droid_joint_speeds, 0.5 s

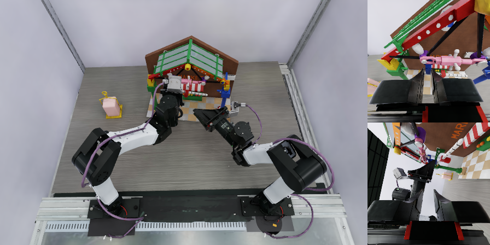R joints 32 89 24 75 -7 83, 318 -37 214, 76 63 15, 19 0 -98, 29. L joints -43 99 58 41 -37 -1, 436 51 221, 100 -8 -2, -8 -100 1, 15. Camera -162 7 966, 50 1 -87, -1 -100 -2

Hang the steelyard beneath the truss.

[0.00, 0.00, 0.00, 0.00, 0.00, 0.00, 0.67, 0.01, 0.03, 0.03, -0.01, 0.01, 0.00, 1.00]
